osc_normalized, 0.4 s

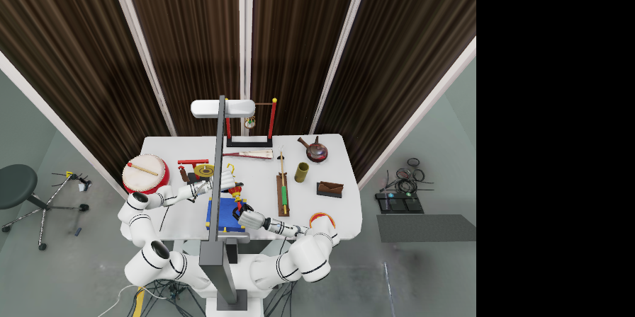R 306 -18 136, 66 51 -56, -26 85 46, 16, tips -8 97 111, -26 113 143, -23 74 84, -38 78 71, -54 82 61. L 396 8 154, 10 -47 -87, 16 -86 48, 61, tips -3 84 130, 11 134 151, 15 79 82, 32 81 74, 49 84 68. Camera -158 -37 1309, 53 2 -85, 1 -100 -2

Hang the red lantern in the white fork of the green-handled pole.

[0.062, 0.013, 0.010, 0.000, 0.000, 0.000, 1.00, 0.000, 0.000, 0.000, 0.000, 0.000, 0.000, 0.000, 0.000, 0.000, 0.000, 0.000, 0.000, 0.000, 0.000, 0.000, 0.002, 0.000, 0.001, 0.000, 0.000, 0.000, 0.71, 0.000, 0.000, 0.000, 0.000, 0.000, 0.000, 0.000, 0.000, 0.000, 0.000, 0.000, 0.000, 0.000, 0.000, 0.000]
